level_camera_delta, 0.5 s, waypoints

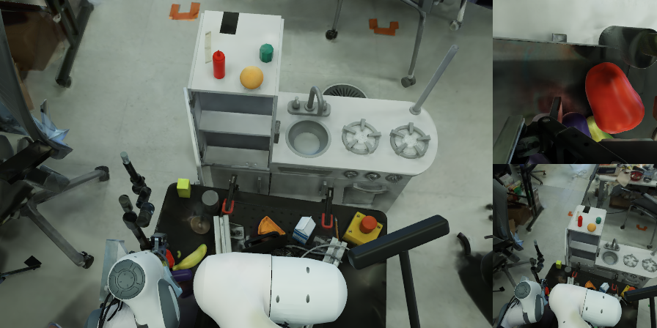R -210 1194 330, 2 94 34, 6 -34 94, 88. Camera 1106, 0 89 46, 100 0 0

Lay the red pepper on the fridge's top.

R497503506503497499500
